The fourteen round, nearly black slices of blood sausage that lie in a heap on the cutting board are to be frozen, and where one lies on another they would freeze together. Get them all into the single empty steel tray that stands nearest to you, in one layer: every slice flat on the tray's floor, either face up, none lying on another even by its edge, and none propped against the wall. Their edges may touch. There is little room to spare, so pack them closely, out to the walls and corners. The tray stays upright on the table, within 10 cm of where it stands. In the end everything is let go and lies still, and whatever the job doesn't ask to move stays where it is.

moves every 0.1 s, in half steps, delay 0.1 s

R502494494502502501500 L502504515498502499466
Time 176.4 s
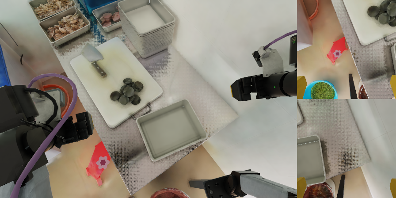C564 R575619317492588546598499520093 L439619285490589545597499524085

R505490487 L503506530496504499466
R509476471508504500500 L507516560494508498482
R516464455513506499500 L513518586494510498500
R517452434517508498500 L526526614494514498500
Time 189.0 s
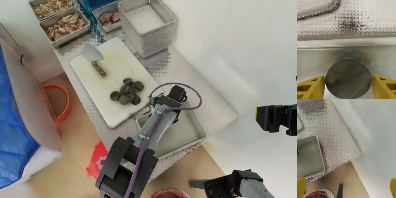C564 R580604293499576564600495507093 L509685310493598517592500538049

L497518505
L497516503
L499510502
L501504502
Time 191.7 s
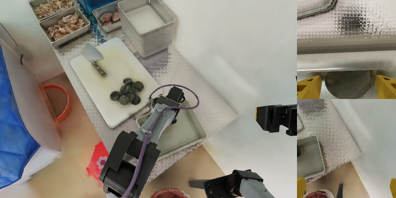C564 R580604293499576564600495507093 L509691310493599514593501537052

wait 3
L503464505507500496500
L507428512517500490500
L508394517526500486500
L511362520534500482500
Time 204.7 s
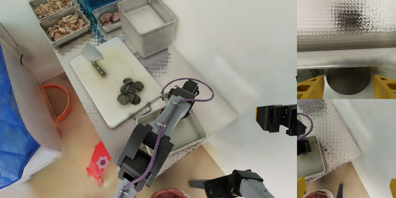C564 R580604293499576565600495507093 L523688316497599513593498538051

L505336520535502476500
L499340520535502478500
L469398539522508485506
L446448558511514490506
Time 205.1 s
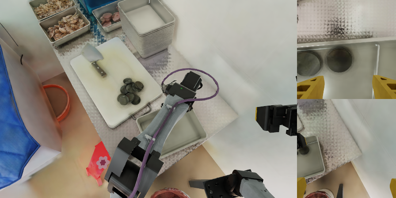C564 R580604293499576565600495507093 L523669319506596527592485535053

L410470584508522494500
L393472600510530492500
L381478599510538492500
L377482592512546493500
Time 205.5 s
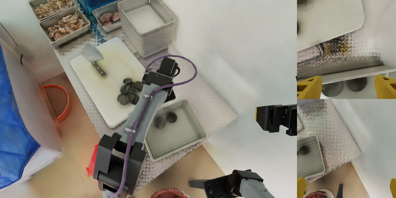C564 R580604293499576565600495507093 L501667334507595529594484530056

L382480579517548492500
L389476568519548492500
L408474559520544493500
L422470554522542493500
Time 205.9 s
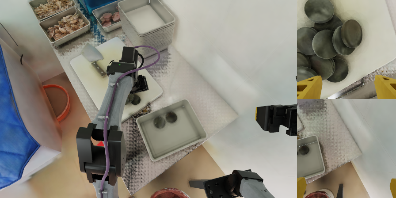C564 R580604293499576565600495507093 L477668344511594532597483515056

L444476541519536492500
L458480535517532492500
L483490525512524493500
L502496517508518492500
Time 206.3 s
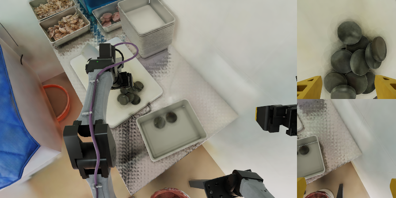C564 R580604293499576565600495507093 L465668348515593534599483503056

L517492515506514491500
L519488515507510489500
L521484516507508489500
L519480515509506490500
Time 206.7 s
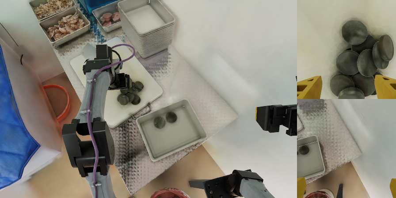C564 R580604293499576565600495507093 L464670348516593533599483500056

L519476515509506490500
L519476515509504490500
L517478515508504492500
L512484511505502495500
